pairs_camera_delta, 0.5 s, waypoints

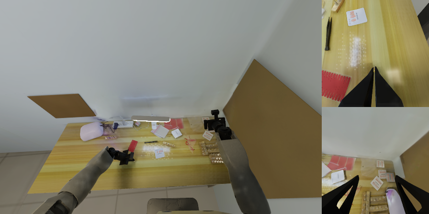R 367 97 820, 8 -26 96, 98 -15 -13, 89. L -219 421 888, 64 52 57, -6 77 -63, 3. Base. Camera 978, -4 -64 -77

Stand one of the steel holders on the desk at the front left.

R: position x=+0 y=+0 z=+0 | L: position x=-9 y=+10 z=+5 rotation rx=-0.3 ry=-0.5 rz=-0.2 grip=-3 | base forward=+0 left=+0 turn_left=+0.0
